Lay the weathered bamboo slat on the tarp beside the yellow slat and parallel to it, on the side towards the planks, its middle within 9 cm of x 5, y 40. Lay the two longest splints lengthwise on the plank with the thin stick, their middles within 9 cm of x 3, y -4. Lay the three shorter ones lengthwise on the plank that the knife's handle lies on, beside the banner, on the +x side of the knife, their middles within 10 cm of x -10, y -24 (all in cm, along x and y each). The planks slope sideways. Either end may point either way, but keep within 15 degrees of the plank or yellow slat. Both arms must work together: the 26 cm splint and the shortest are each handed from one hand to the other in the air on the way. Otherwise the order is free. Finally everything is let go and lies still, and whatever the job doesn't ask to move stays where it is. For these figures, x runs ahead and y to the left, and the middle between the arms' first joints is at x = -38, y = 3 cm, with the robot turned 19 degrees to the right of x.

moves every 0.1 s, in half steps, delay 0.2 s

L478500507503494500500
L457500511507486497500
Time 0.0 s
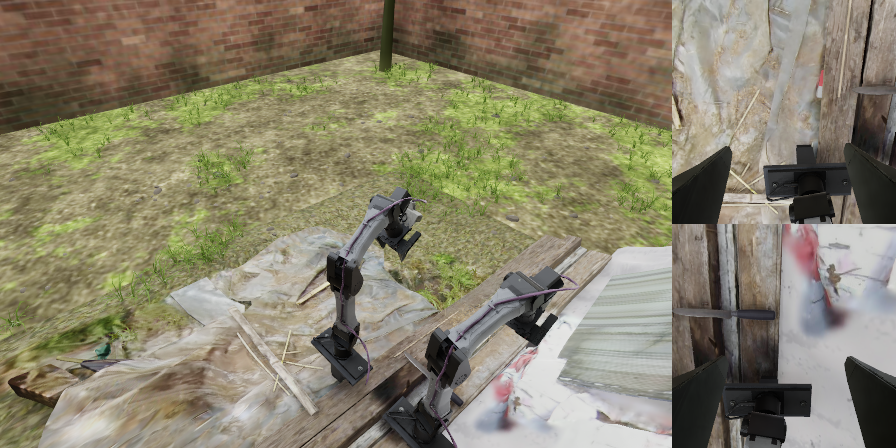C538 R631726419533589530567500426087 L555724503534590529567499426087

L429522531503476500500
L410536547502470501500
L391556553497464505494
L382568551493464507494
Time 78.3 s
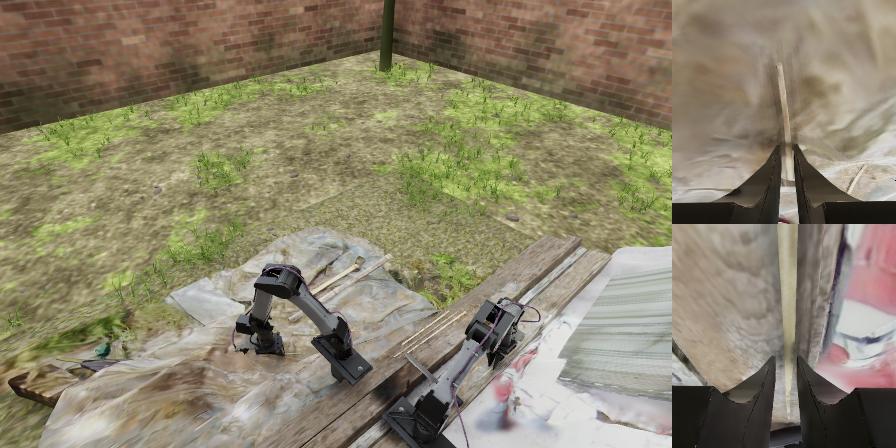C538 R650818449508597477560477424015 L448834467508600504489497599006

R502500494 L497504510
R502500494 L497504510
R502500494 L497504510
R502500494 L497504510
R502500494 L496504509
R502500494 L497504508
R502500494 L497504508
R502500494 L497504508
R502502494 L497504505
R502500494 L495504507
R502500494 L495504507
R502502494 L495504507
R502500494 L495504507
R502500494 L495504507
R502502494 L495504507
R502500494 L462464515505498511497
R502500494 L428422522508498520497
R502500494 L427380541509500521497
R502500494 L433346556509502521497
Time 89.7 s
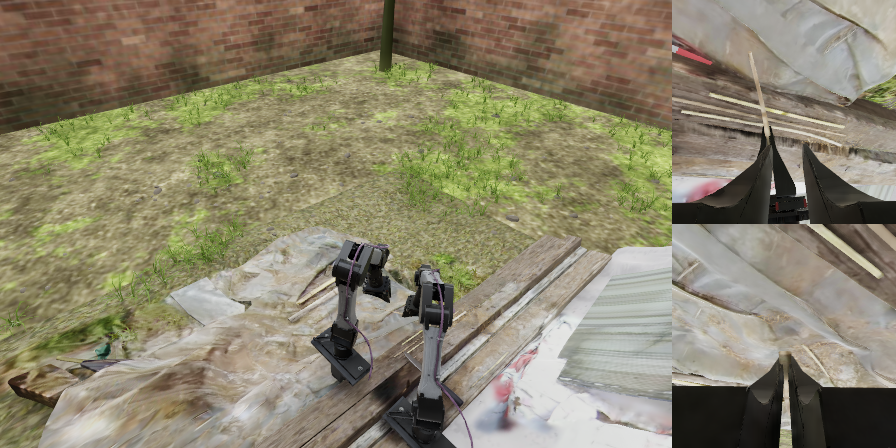C538 R576808497490600501471498404003 L551795507517599504523492597023

R651488458495440497498 L349588488496480519507
R650488445493434495498 L351590468494480518507
R650486438495432494498 L354586457493480517500
R648486426495430494498 L363580441493480517505
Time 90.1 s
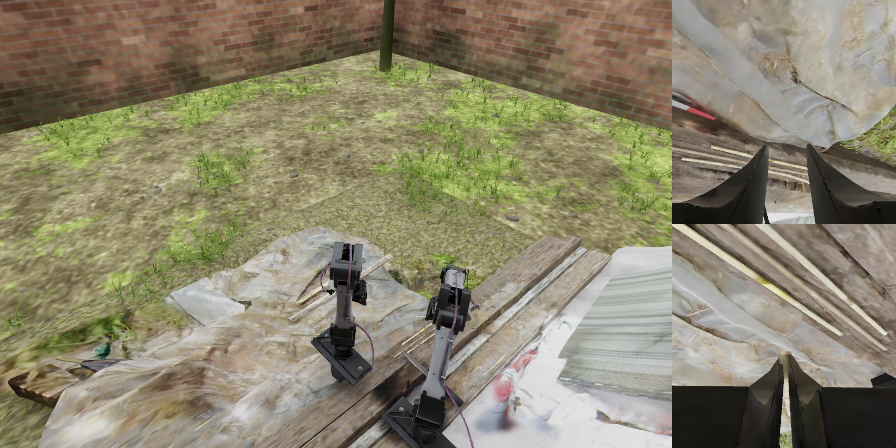C538 R599806491489599493488492401003 L528805510510599508506491599030

R647486418493428493498 L370578432494480515500
R640476403491428491498 L398586430492484514500
R637466394493428490498 L423592433489490512500
R625470390491430489498 L457592447487498508500
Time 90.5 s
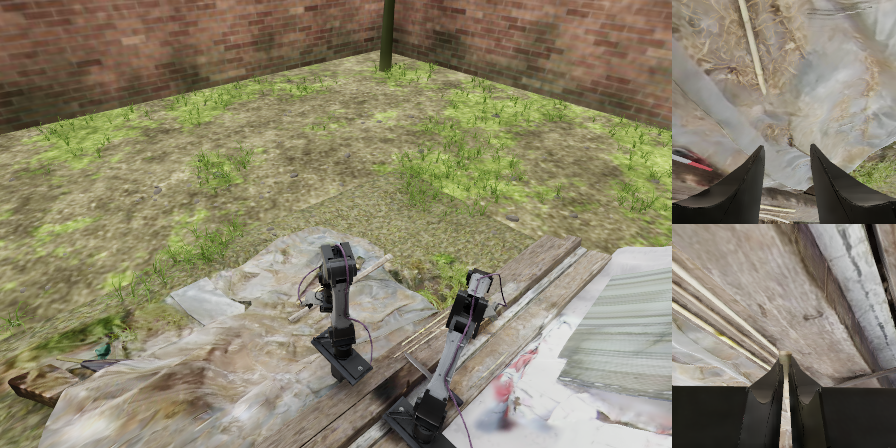C538 R621805478494599485517487402003 L505815506503599513488487599035

R616472386491432489498 L477586459488502503500
R595488408494444488498 L499570470490504497500
R578500428498454489498 L512556469490504493500
R549532444496470495498 L513536472493504495500
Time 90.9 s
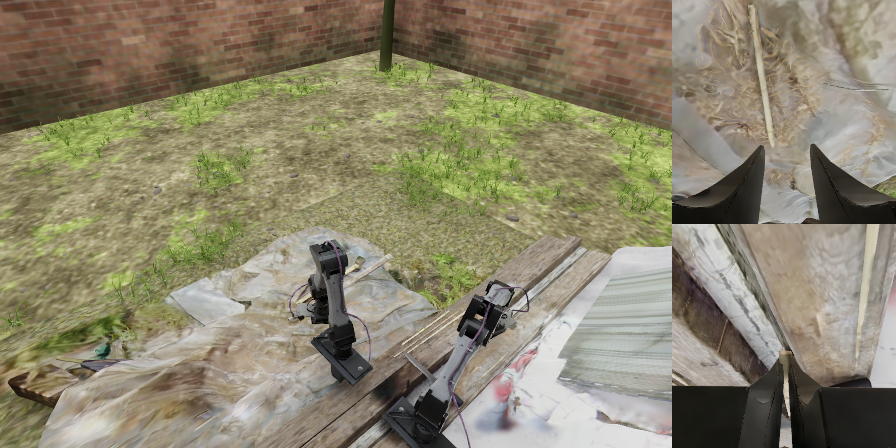C538 R639808460501597478545480413003 L497828503499599513485487598035

R526556453493480503498 L509522477495502497500
R510544480495486504498 L507514476494502498500
R499538494496492502498 L507514476492502497500
R495524497498494503498 L507514476492502497500
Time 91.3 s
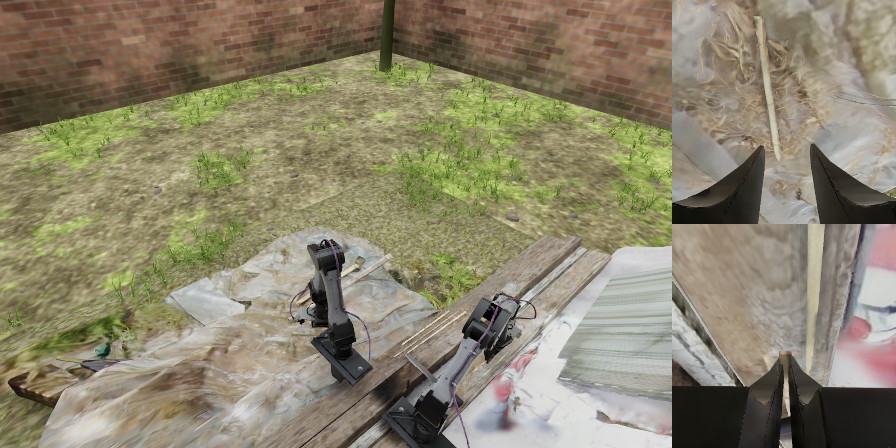C538 R646816452507597476556477421003 L498832502500599512485488598035

R500510497 L507514476494502498500
L506514477494502498500
L506514475492502497500
L507514476492502497500
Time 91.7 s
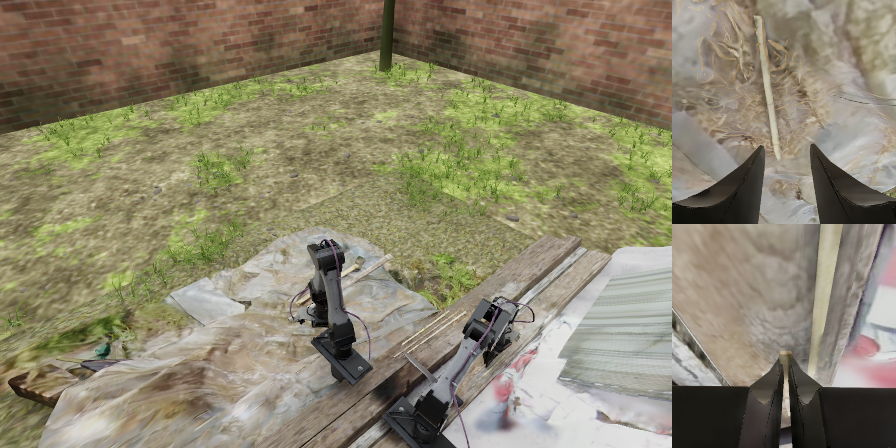C538 R646819451506597475558476422003 L498832502500599512485488598035

L507514476494502498500
L505514476494502498500
L506514475492502497500
L506514475494502498500
L505514476494500498500
L506514475492500497500
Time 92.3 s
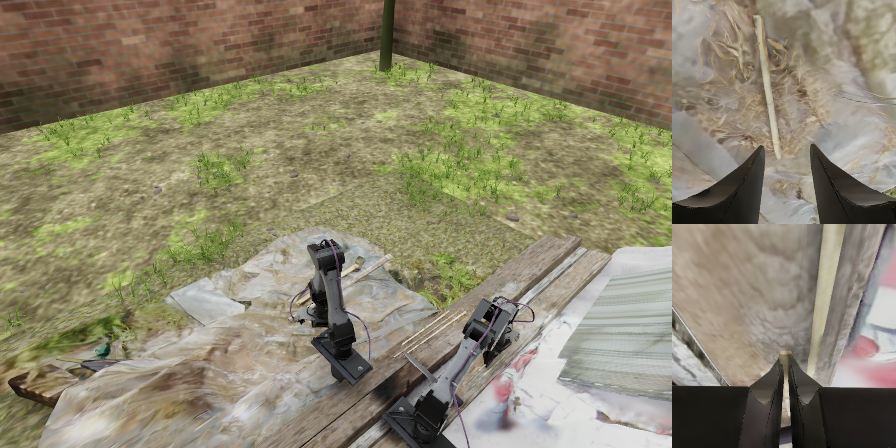C538 R646819451506597475559477423003 L498832502500599512486488598035

L506514475494500498500
L506514475494500498500
R500502500500502500514 L513542458486500502500
R500502500500502500514 L519568442479500505500
R501502498500502500511 L511576464482500504500
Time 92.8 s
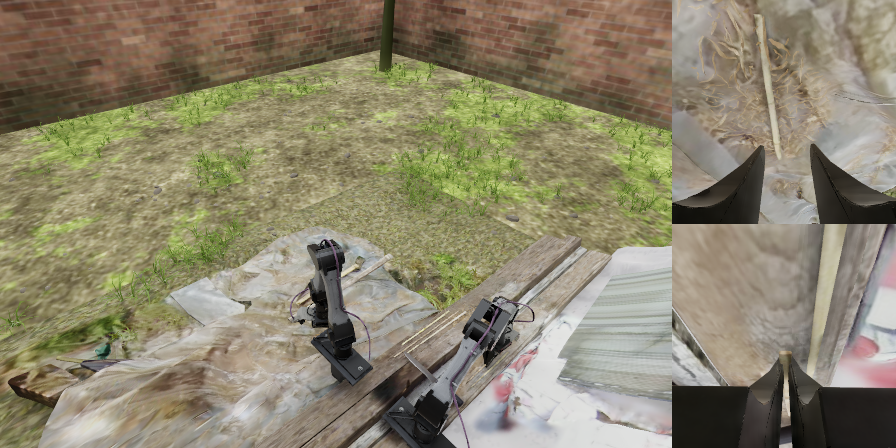C538 R646819451506597475559477423004 L498832502500599513486487598035

R502502497 L497566498493498507500
L487548515500498507500
L489538509500498507500
L501520481494498501500
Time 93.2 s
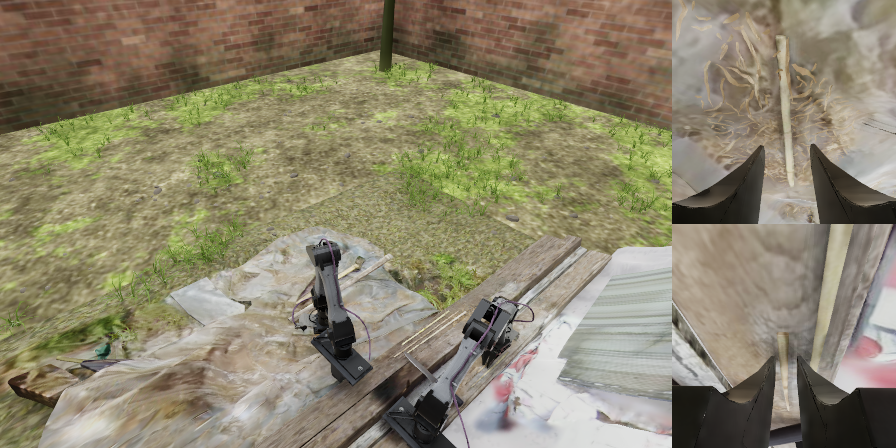C538 R646819451506597476559477423015 L499842501500600510486490598035

L507506473493498495500
L506502475495498497500
L508502479
L505502479
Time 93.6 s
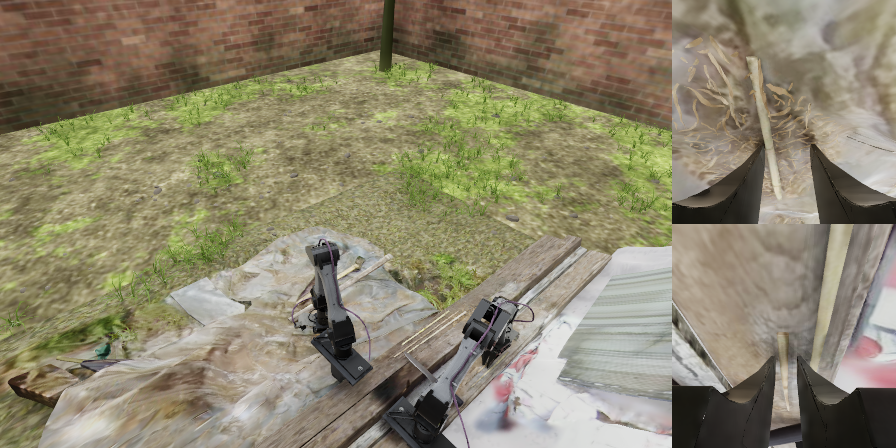C538 R646819451506597476559477423015 L499844503499599511485489598035

L504502483
L504502483
L504502483
L504502483
L503502482
L503502482
L504502483
L504502483
L503502482
L503502482
L509502467494500498500
L516504450491500496500
L514504456492500497500
L509502470
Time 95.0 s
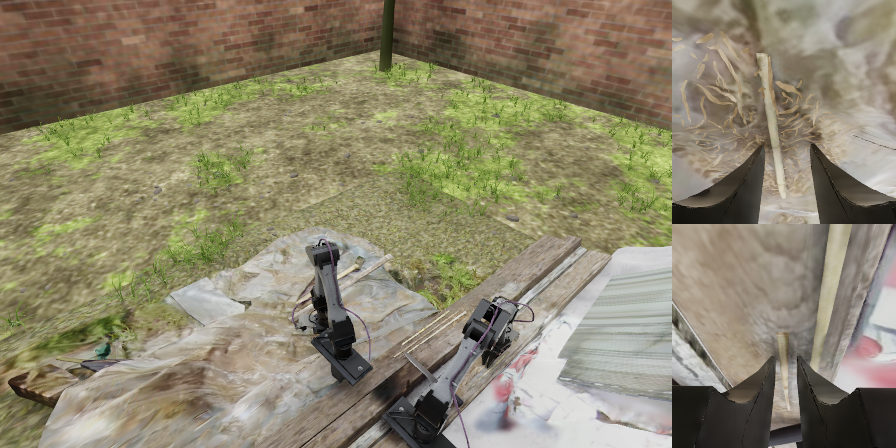C538 R646819451506597476559477422015 L500844500501600509485491598035

L496500499500500500465
L488500521505500503465
L487500522505500503484
L492500511
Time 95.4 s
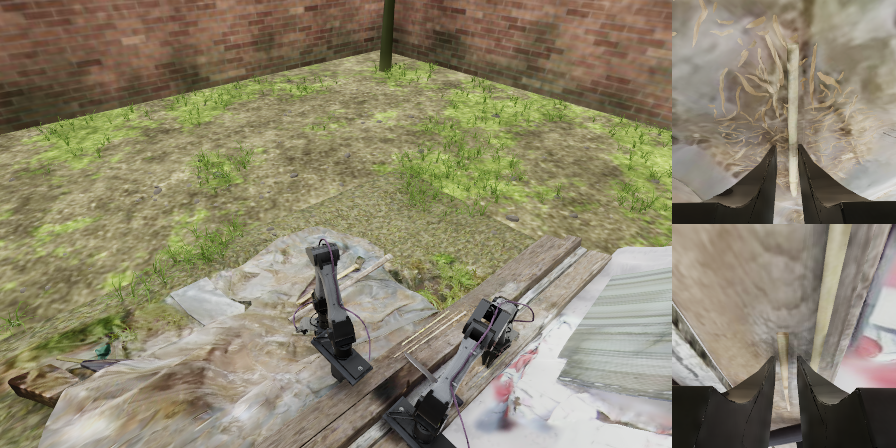C538 R646819451506597476559477422015 L500844499501600508485492599004

L497502498
L496502495
L497502493
L499502494
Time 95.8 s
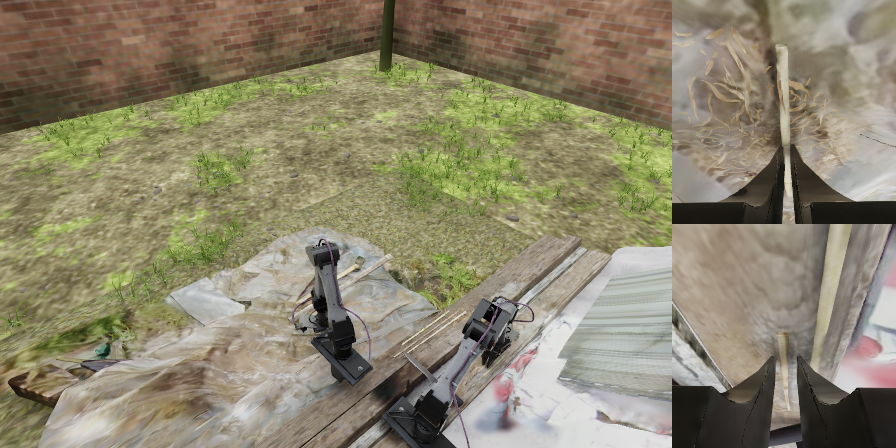C538 R646819451506597476559477423015 L500844501500600510485490598004

L497502493
L497502493
L497502493
L497502493
L497502493
L499502492
L500502493
L500502493
L500502493
R509452519506500495500 L495468504504500501496
R517402539515500489500 L491436516508500503496
R508362540519500491500 L497396525511504505496
R497334539523502492500 L507378525509510504496
R492332484526508491508 L534392549512530504496
R494340437531512490508 L557414582517550504496
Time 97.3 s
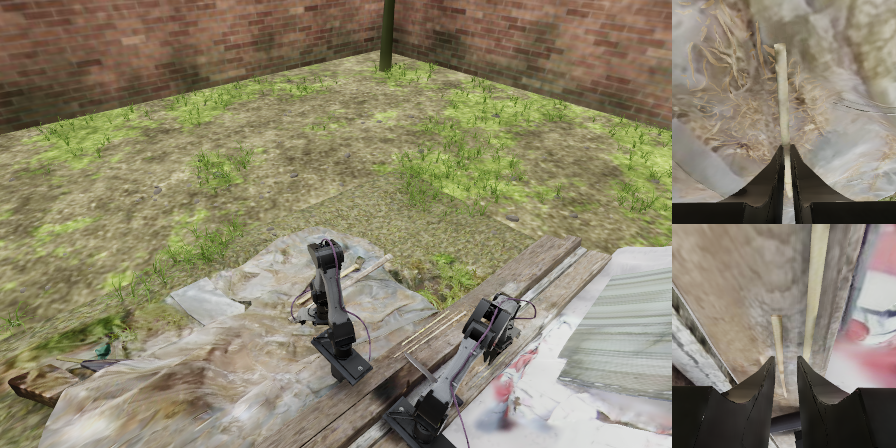C538 R646813451505596474559476423016 L499832504499599512485488598004

R483356392533516492514 L581456582509564504496
R485374374535518493510 L596488559500566500496
R471384376533514492514 L607500537496568499496
R456386385536510491509 L611502527496568499496
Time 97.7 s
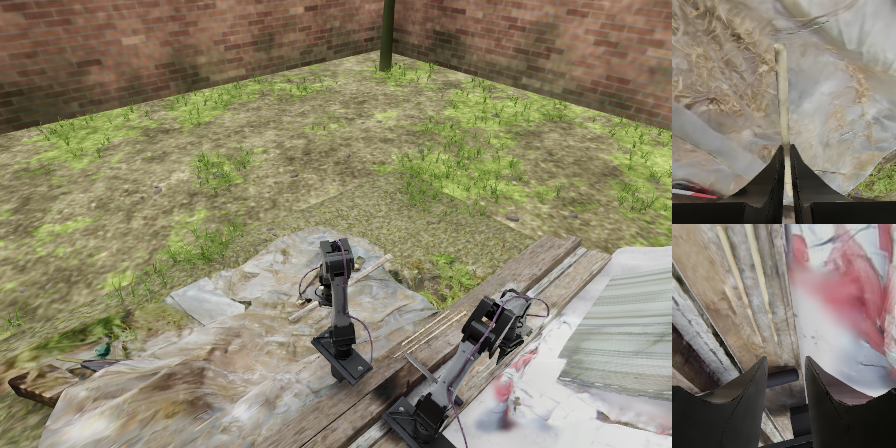C538 R644793435507598483549482415032 L510818516502598519515481597005

R442386392535506488514 L616494526500568500496
R434390396535506488510 L621490527502568501496
R429386403536506484512 L624492515500568500496
R423384405537506482507 L627494507500568500496
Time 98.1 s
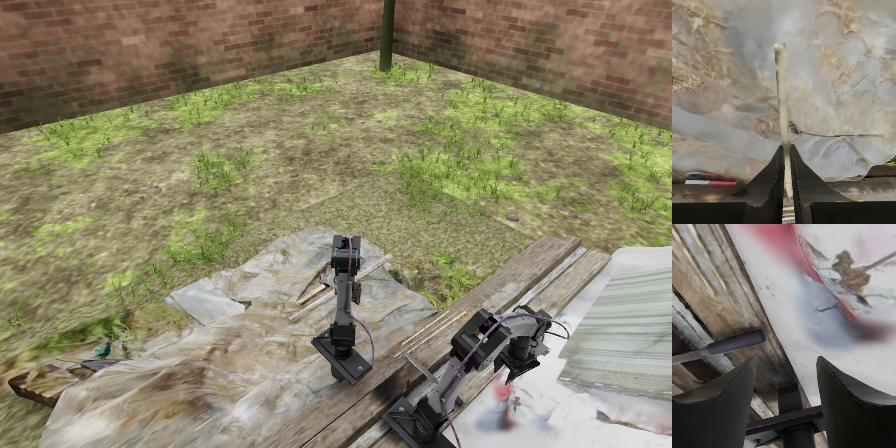C538 R638780416510599492539489409047 L527816521507598516545482588005

R442432444524500490507 L631496495500568500496
R463482483512492501500 L634494488500568500496
R473510507506488509500 L638494475498570499496
R476508510505490506500 L637496470500570497496
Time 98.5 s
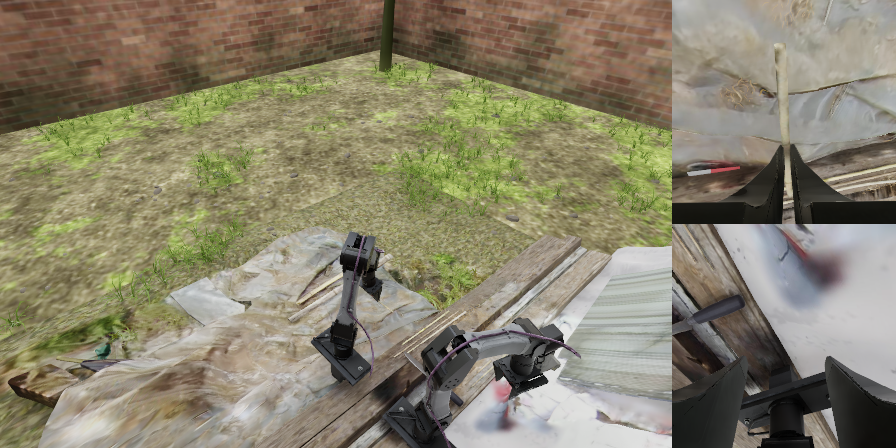C538 R631766400519598501530496405058 L548813523513598514573481565005

R480494510509492501500 L638496458500570497496
R482490512510492500500 L638498448500568497496
R482490512508492499500 L637496436500568497496
R482488512510492500500 L635496427500568500496
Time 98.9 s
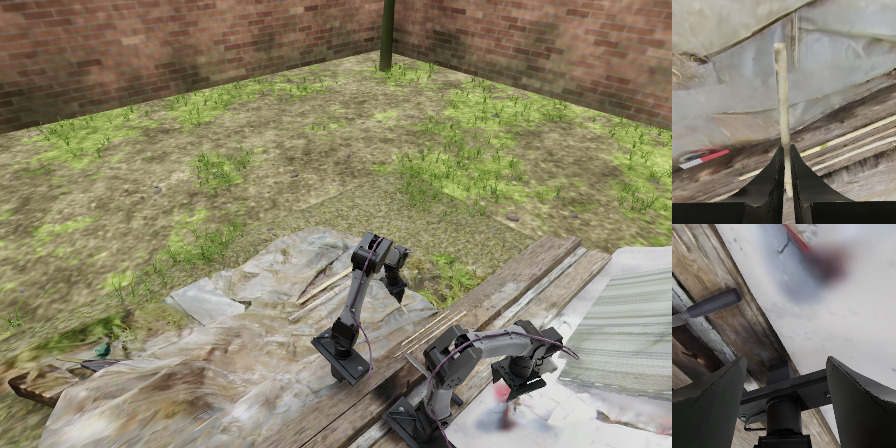C538 R630769399515599500532495405059 L575810518519598508593479529005

R482488512510492500500 L632498415498570499496
R484488513508492499500 L631500406500570497496
R484488513508492499500 L622500395500568497496
R484488513510492500500 L617500387498568499496
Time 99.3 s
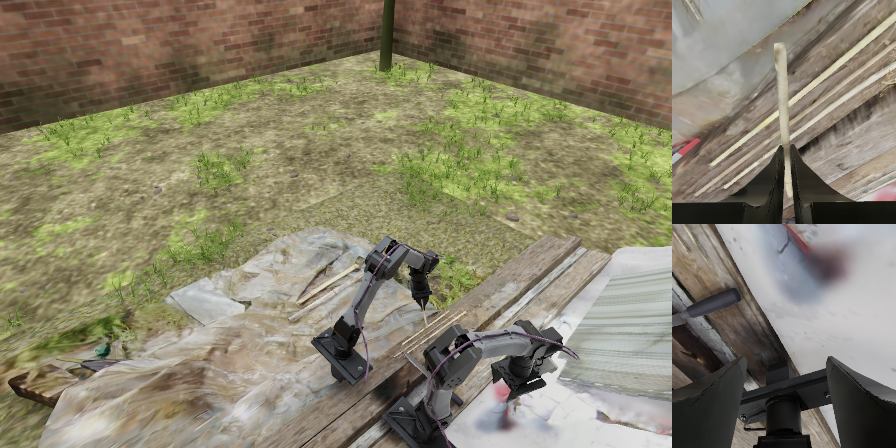C538 R630769399515599500532495405059 L598807505522597501597478493005

R485488511508494499500 L610500377498568499496
R484488513508494499500 L606502372498568499496
R484488513510494500500 L593502363498566499496
R484488513510492500500 L588504359498564496496
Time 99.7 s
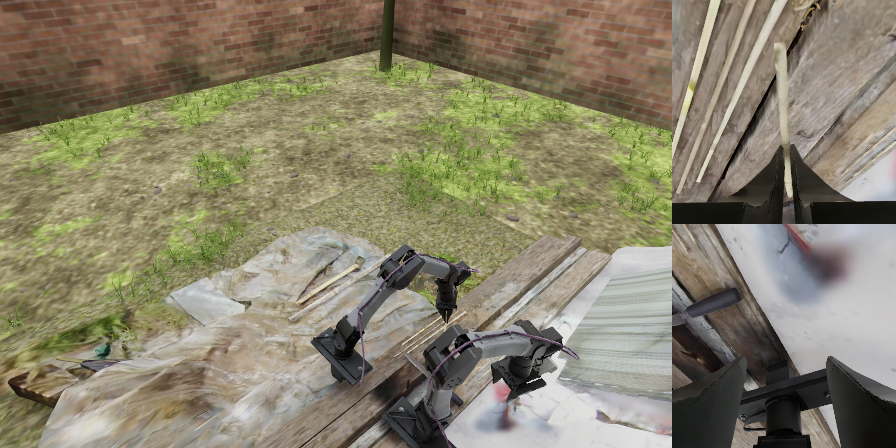C538 R630769399515599500532495405059 L615804488522597494590477463005

R485488511508492499500 L575510360497562498496
R485488511508494499500 L567516361498558499496
R485488511510494500500 L551544384497546500496
R485488511510494500500 L540568403497536500496
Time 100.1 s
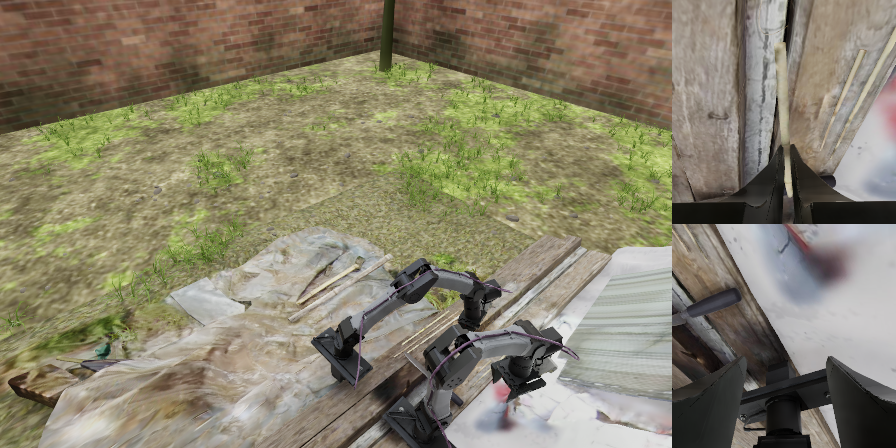C538 R629769399515599500532495405059 L630802465521597487572476435005

R485488511508492499500 L519586435497522505496
R485488511508494499500 L506592457497512508496
R485488511510494500500 L495584487497504508496
R485488511510494500500 L485574504499500509496
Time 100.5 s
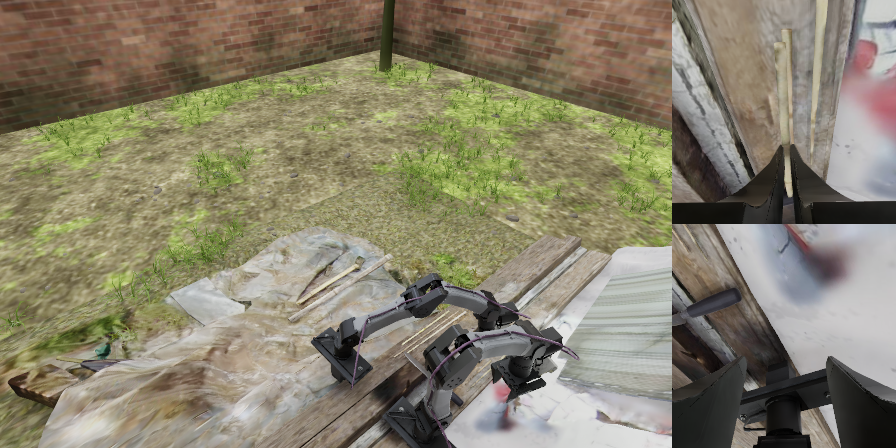C538 R629769399515599500532495405059 L636810449517597482559476423005

R485488511508492499500 L485554504499500509496
R485488511508494499500 L482546502499500509496
R485488511508494499500 L484542501497500508496
R485488511510494500500 L486536502498500506496
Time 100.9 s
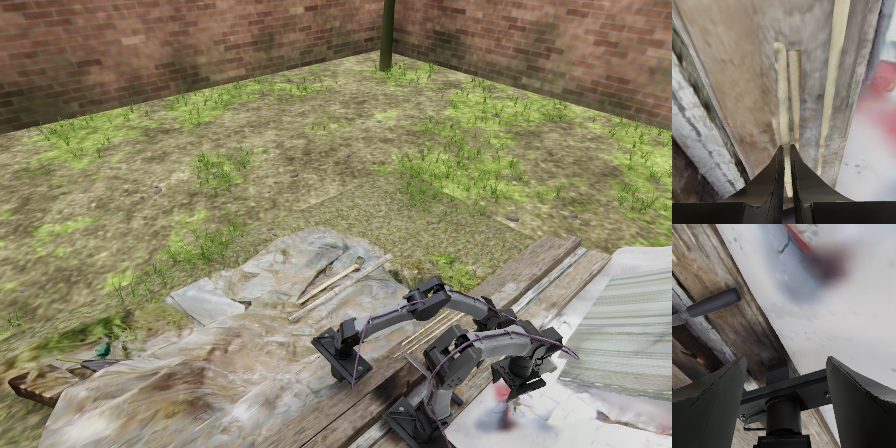C538 R629769399515599500532495405059 L636816449516597482559476423005

R485488511510492500500 L486536502498500506496
R485488511508492499500 L484536501498500506496
R485488511508494499500 L486534500498500506496
R485488511510494500500 L486532500498500506496
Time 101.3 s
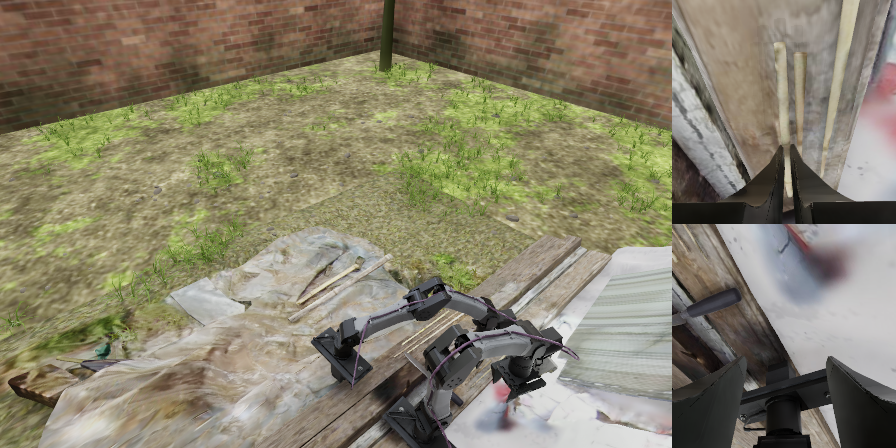C538 R629769399515599500532495405059 L636817449515597482560476423005

R484488513510494500500 L490530500498500506496
R485488511508492499500 L488528499498500506496
R485488511508494499500 L490528500498500506496
R485488511510494500500 L490528500498500506496
R485488511508494499500 L490528500
R485488511508492499500 L490528500
R485488511508494499500 L490528500
R485488511508494499500 L490528500
R485488511510494500500 L490528500
R484488513510492500500 L490524500
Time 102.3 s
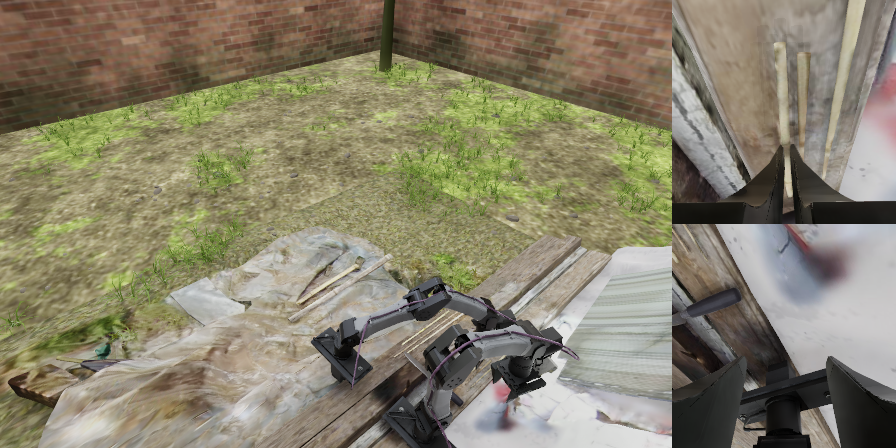C538 R629769399515599500532495405059 L635818449515597482560477423005

R485488511508492499500 L494516501
R485488511508494499500 L498506499
R485488511510494500500
R485488511510494500500
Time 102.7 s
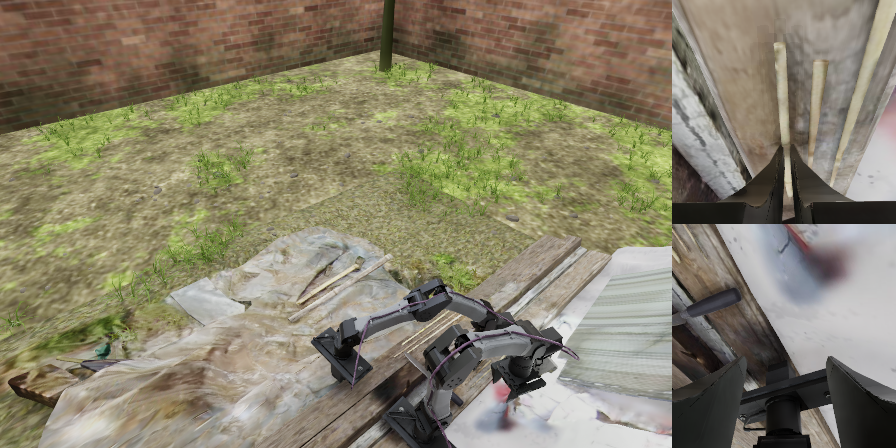C538 R629769399515599500532495405059 L634820449513597482561478424005

R485488511508494499500
R485488511508494499500
R485488511510494500500
R484488513510492500500
R485488511508492499500
R485488511508494499500
R485488511510494500500
R485488511510494500500
R485488511508492499500 L500502500500502500514
R484488513508494499500 L500502500500502500512
R485488511510494500500 L500502500500500500509
R485488511508494499500
R485488511508494499500
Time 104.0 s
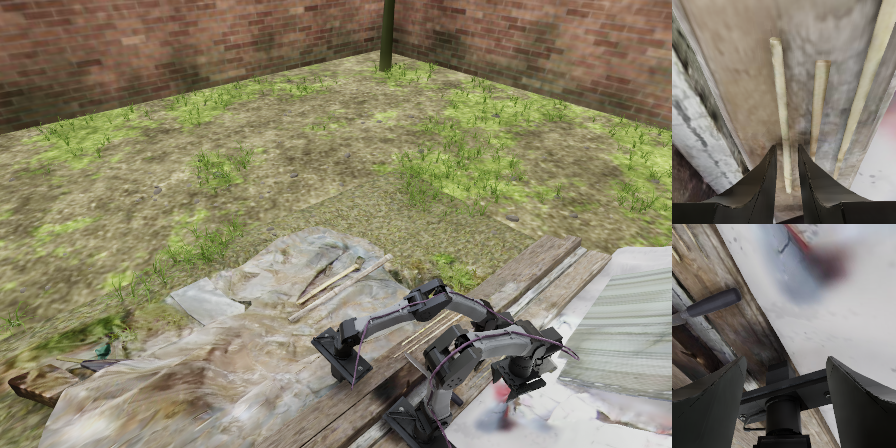C538 R629769399515599500532495405059 L634821450512597481560478423016

R485488511508494499500
R485488511510492500500 L506456502501500496500
R484488513510494500500 L510410507501500491500
R485488511508494499500 L510368524507500487500
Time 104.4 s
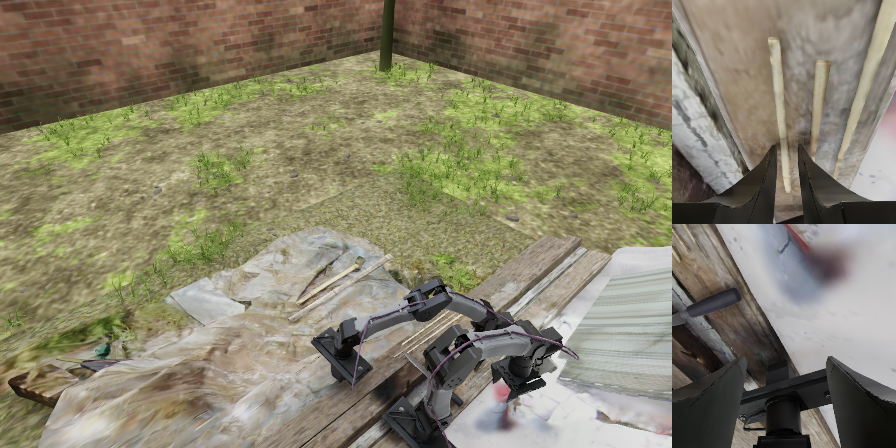C538 R629769399514599500532496405059 L634821450512597481560478423016

R484488508508494499500 L520326541511500478500
R484488508508494499500 L492330573518506478509
R484488508507494497500 L450358597525512486509
R485488507507494497500 L413398612532518493517
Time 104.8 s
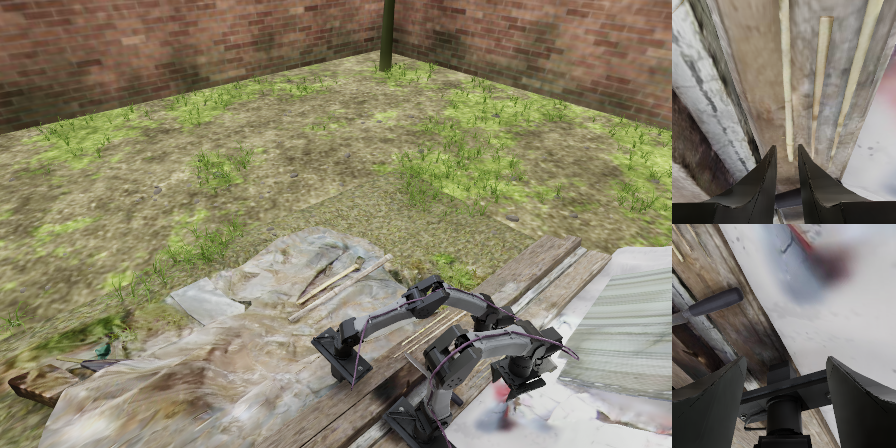C538 R629769400514599501533496406059 L632807453513597482560478423019

R485488507507494497500 L396430618537522497512
R487488508507496497500 L388440612537526497518
R485488507507496497500 L391432609539528493512
R485488507507496497500 L401410597541526487515
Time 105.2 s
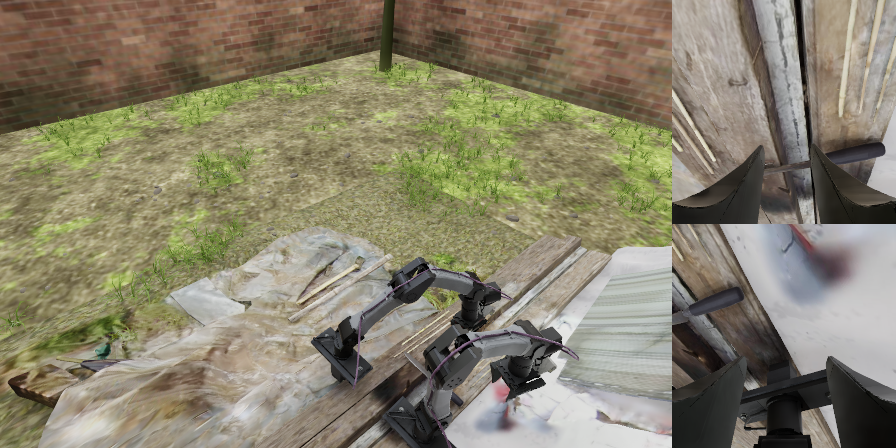C538 R629769400514599501533497406059 L618798467512599491555486418038

R487488508507494497500 L413392588543524481509
R487488508507494497500 L430444553527520493509
R487488508507494497500 L440504526511518505505
R487488508507496497500 L459528510502512511500
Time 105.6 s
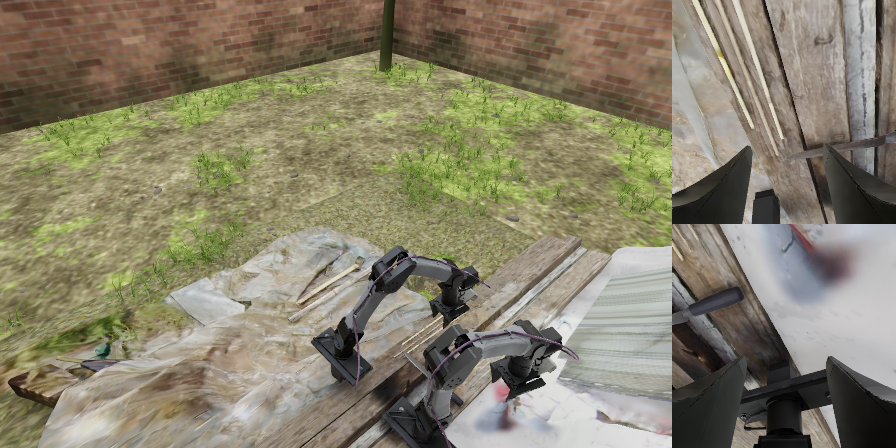C538 R629769400514599501533497406059 L602788480517598504545496411056

R487488508507496497500 L474516506501508508500
R488488506507496497500 L491498509
R489488505507496497500 L494494508
R489488505507496497500 L494494508
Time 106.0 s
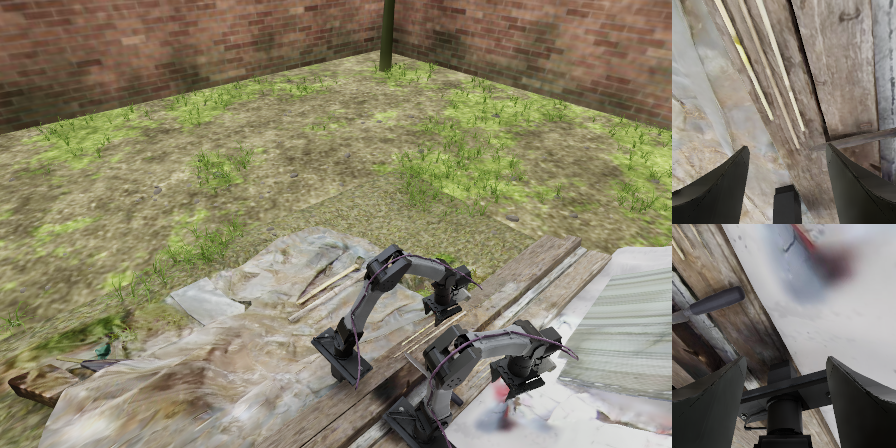C538 R629769400514599502533497406059 L596791481514599504539499408059

R489488505507496497500 L494494508
R489488505505496496500 L494494508
R489488505505498496500 L495494507
R490488503505498496500 L498494503
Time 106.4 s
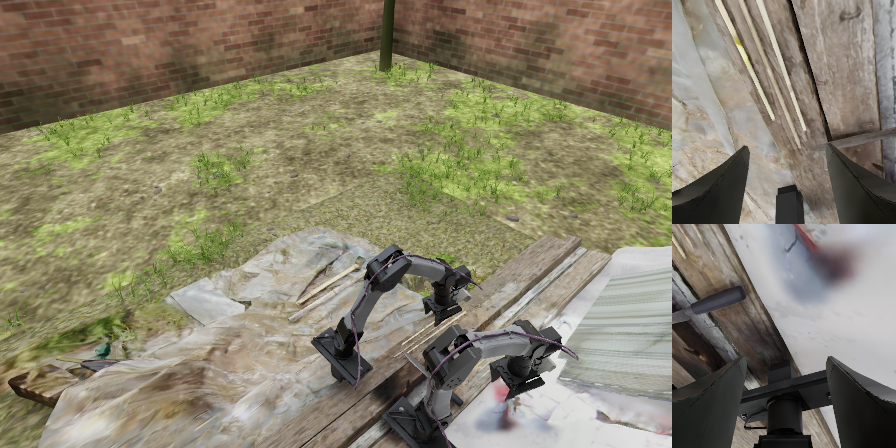C538 R629769400514599502534497406059 L596791482514599504538499408059

R490488503505498496500 L500494503
R490488503505496496500 L500492503
R490490503505496496500 L500492503
R492490504504498498500 L500492503
R492488504504498498500 L500492503
R492488504505498496500 L500492503
R492488504505496496500 L500492503
R492488504505496496500 L500492503
R492488504505498496500 L502492501
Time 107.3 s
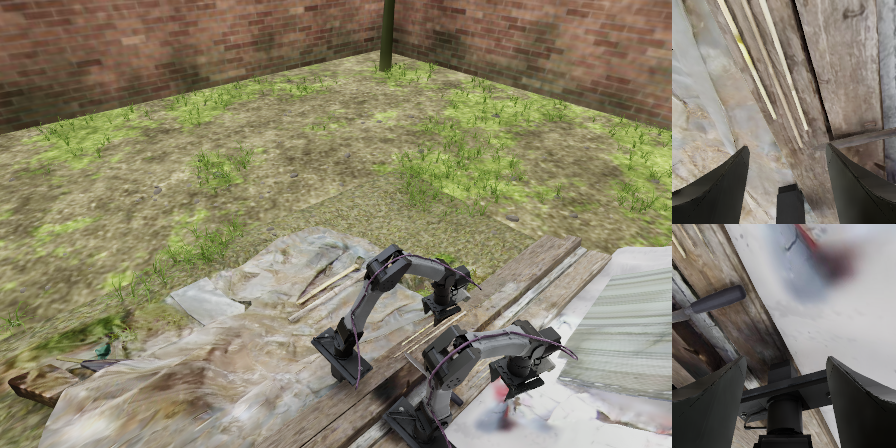C538 R628769400514599502534497406059 L596791482513599505539499408059

R492488504505498496500 L502492501
R492488504505498496500 L502492501
R492488504505498496500 L502492501
R492488504505496496500 L503492500
R492488504505496496500 L503494500
R492488504505498496500 L502496501
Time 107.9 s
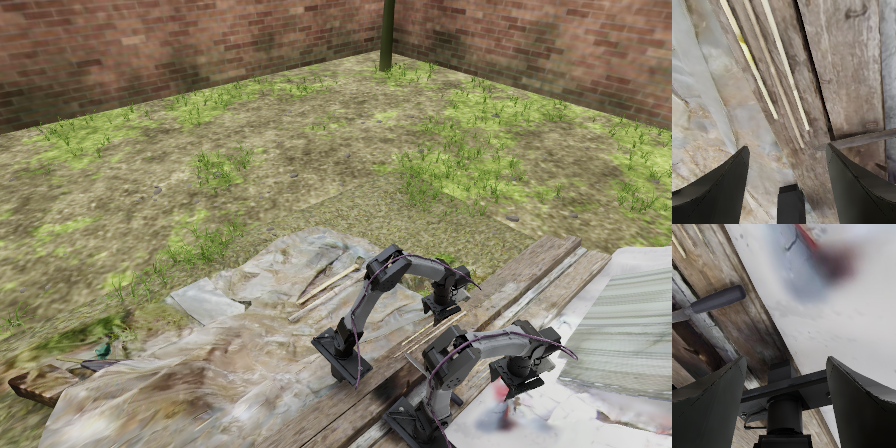C538 R628769400514599502534497406059 L596791482513599505539500408059

R492488504505498496500
R492488504505498496500
R492488504505496496500
R492488504505496496500
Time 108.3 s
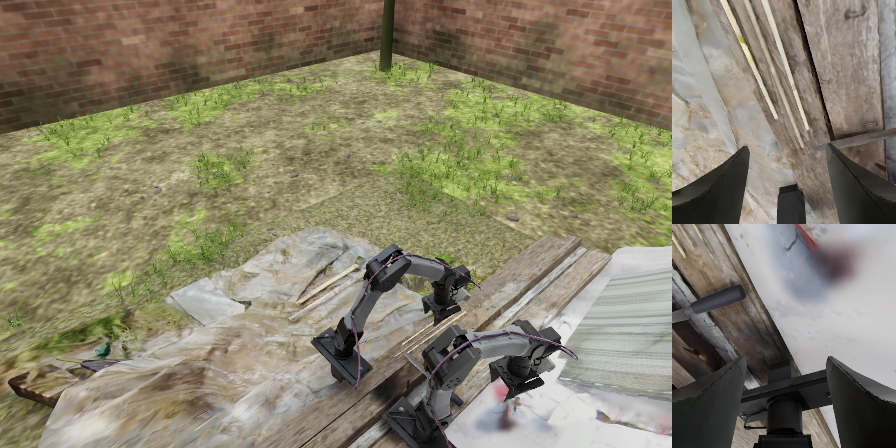C538 R628769400514599502534497406059 L596791482513599505539500408059

R492488504505498496500
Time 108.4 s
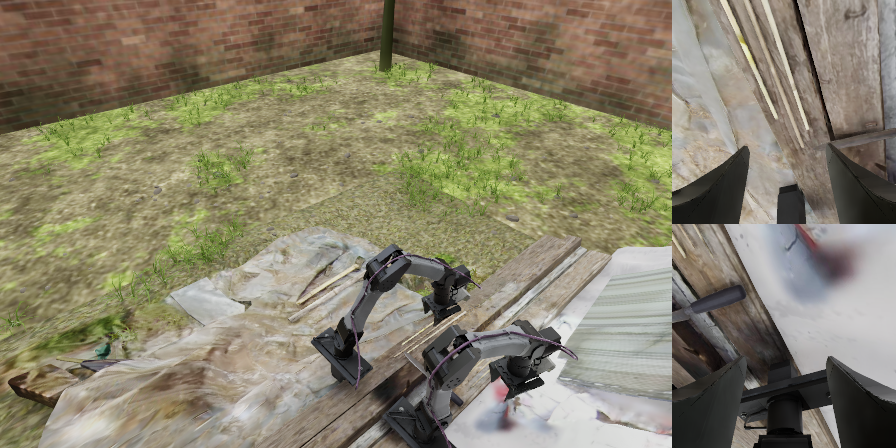C538 R628769400514599502534497406059 L596791482514599505539500408059

done
